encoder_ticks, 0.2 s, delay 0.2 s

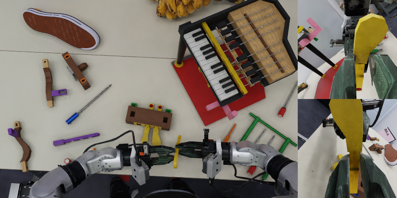R joints -59 -77 90 -3 18 -57 5, 208 -48 115, 9 98 -17, 77 4 64, 12. L joints -41 60 -68 -9 -9 -45 -4, 191 -29 132, 4 -100 6, -74 -7 -67, 17. Camera 87 38 933, 31 0 -95, -2 -100 0
1374,1171,3071,2008,2248,1400,2105,12,1577,2730,1269,1945,1951,1537,1999,17

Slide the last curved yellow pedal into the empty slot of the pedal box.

1374,1170,3071,2005,2248,1403,2105,26,1575,2728,1267,1943,1951,1542,2001,0
